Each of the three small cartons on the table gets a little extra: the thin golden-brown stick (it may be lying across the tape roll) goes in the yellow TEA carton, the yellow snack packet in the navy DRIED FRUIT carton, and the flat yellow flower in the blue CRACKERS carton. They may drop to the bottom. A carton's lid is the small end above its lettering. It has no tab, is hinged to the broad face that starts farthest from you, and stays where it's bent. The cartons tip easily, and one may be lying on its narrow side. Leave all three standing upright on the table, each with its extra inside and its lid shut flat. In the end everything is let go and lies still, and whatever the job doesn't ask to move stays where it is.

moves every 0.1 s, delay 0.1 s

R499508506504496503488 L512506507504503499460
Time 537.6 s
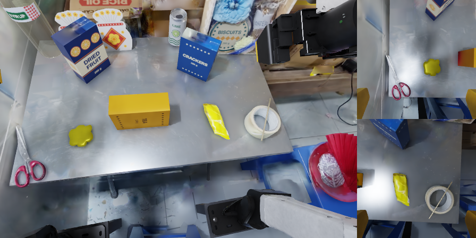C565 R555564317493589545598499518094 L423563294495589545599498514094

R497515512507492506488 L524511515508506498460
R495519513509490508494 L532513516510507498460
R492517511511487509500 L536510514512507497460
R490515511512486510500 L537509514513507496460
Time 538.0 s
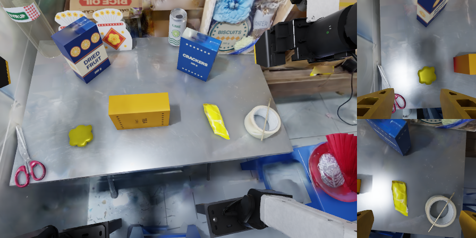C565 R556572322486585551597502524083 L430569301499585553600497506024

R489514510512486510500 L535509513512506496476
R488515510512485510500 L536511514511506495494
R488515511512485510500 L537512515512507495500
R488513510512485510500 L534511513511506496500
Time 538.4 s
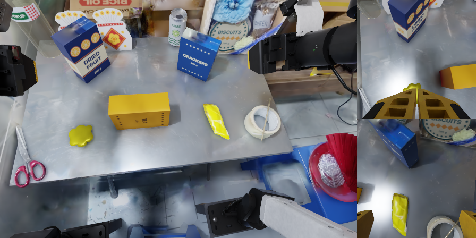C565 R555579328473577558593507535083 L442574308507576565600494496000

R487513510512485511500 L534512512511506496500
R487514511513484511500 L534511514512506496500
R488515511512485511500 L532511513511506497500
R488518511510485511500 L531512513510506497500
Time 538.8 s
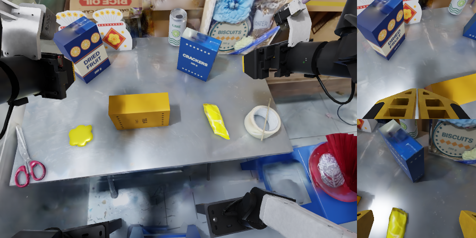C565 R553584333459565564588508548083 L454579314517566573599491486000

R488520512510484512500 L532512515511506497500
R489518511510485512500 L531513514510506497500
R489518510510485512500 L531517515509506498500
R488518510511485512500 L531520516508507498500
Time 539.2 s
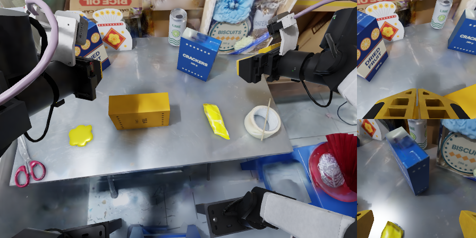C565 R551592339446554565580510559083 L465582320525553581597491476000

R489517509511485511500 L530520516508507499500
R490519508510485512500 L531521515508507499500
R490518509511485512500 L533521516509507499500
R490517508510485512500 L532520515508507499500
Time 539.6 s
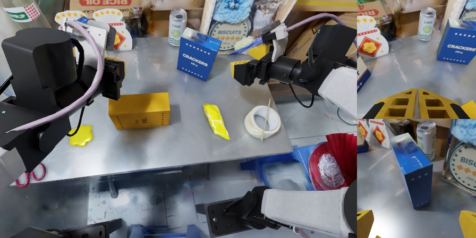C565 R550599345434540564571507570083 L476587327534541585594492466000

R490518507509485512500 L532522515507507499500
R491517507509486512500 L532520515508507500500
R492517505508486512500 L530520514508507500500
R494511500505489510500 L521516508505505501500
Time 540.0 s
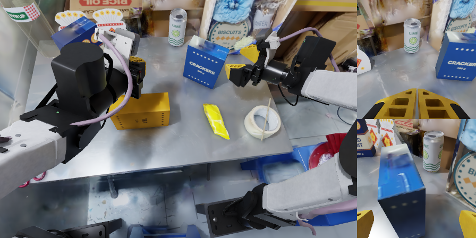C565 R548605350423526558561504579083 L486593333542530586591493458000

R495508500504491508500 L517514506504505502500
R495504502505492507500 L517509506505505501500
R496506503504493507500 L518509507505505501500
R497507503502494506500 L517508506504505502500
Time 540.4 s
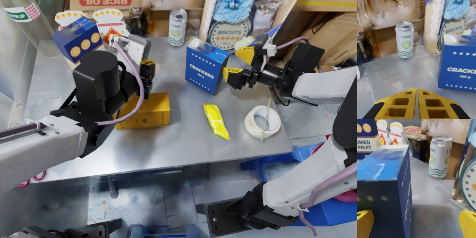C565 R547608351418518554555501584083 L490597335544526586589495456000

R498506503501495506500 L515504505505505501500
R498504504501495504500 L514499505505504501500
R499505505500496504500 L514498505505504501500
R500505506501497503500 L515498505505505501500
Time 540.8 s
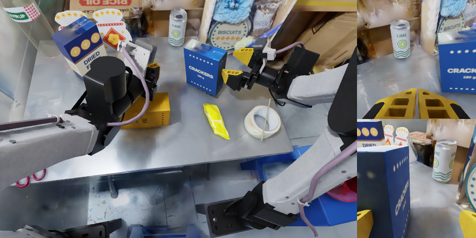C565 R547610351414513550551502586083 L493600337546525585589496454000

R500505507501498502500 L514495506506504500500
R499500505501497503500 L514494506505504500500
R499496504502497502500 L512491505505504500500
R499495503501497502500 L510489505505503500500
